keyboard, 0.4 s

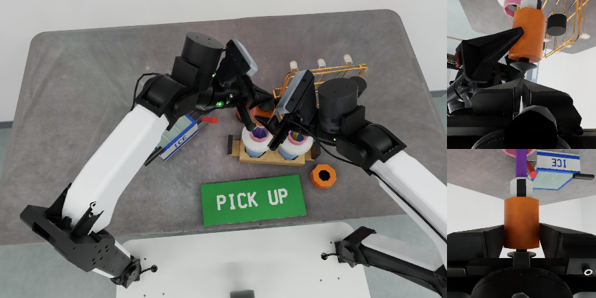R 84 540 292, -71 50 50, -58 -1 -81, 42. L 85 483 292, 85 49 20, -30 14 94, 0. Camera 796, -1 94 35, 100 1 0

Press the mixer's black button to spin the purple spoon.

R> x15 L> f12
